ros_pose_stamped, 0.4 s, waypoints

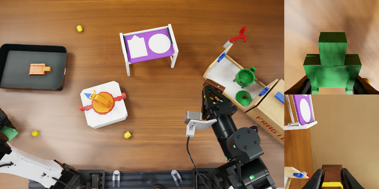R 243 -167 249, 95 28 -13, 15 -6 99, 24. L 170 505 41, -17 -18 -97, 71 -70 0, 46. Camera 29 22 903, 30 0 -95, -1 -100 0
right_pose: {position: {x: 0.2430, y: -0.1666, z: 0.2487}, orientation: {x: 0.480, y: 0.578, z: 0.547, w: 0.369}}
right_gripper: {position: 0.0243}
left_pose: {position: {x: 0.1704, y: 0.5047, z: 0.0413}, orientation: {x: 0.916, y: 0.382, z: -0.116, w: 0.050}}
left_gripper: {position: 0.0460}

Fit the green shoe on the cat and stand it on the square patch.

right_pose: {position: {x: 0.2430, y: -0.1668, z: 0.2486}, orientation: {x: 0.480, y: 0.579, z: 0.546, w: 0.369}}
right_gripper: {position: 0.0071}
left_pose: {position: {x: 0.1754, y: 0.5033, z: 0.0458}, orientation: {x: 0.903, y: 0.413, z: -0.105, w: 0.060}}
left_gripper: {position: 0.0340}
